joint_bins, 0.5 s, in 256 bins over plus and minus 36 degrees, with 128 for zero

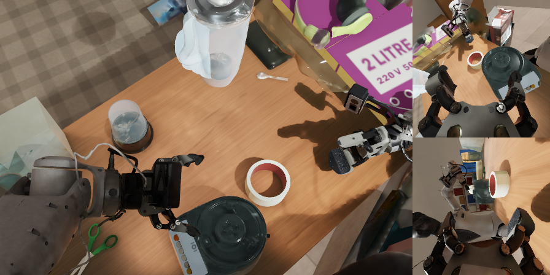R joints -16 2 -4 -87 81 -26 75, 342 -336 102, 27 95 -16, -5 -15 -99, 119. L joints 148 76 -126 -76 42 -36 65, 385 -51 173, -40 -85 -33, -81 50 -29, 120. Camera 205 45 847, 37 -21 -90, -50 -87 0

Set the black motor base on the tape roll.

128 128 128 128 128 128 128 255 128 133 133 130 164 115 164 255
